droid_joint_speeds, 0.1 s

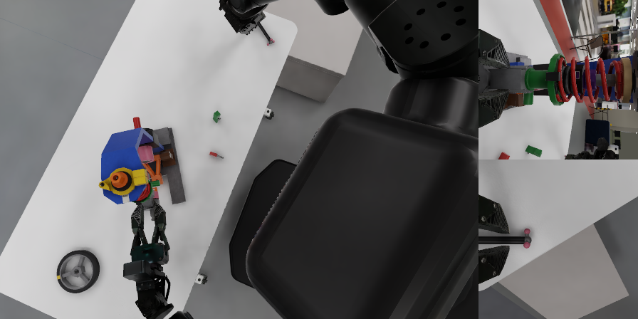R joints -52 -50 92 -46 -122 29 -50, 350 -614 24, -9 -55 -83, -52 -68 51, 17. L joints 3 38 -31 -86 21 -15 -29, 402 88 135, 52 -80 -30, -84 -54 -2, 26. Camera 161 16 958, 7 -16 -98, -93 -38 0

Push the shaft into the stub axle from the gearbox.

[0.02, -0.08, -0.01, -0.16, -0.02, -0.06, -0.08, 0.82, 0.00, 0.00, 0.00, 0.00, 0.00, 0.00, 0.00, 1.00]
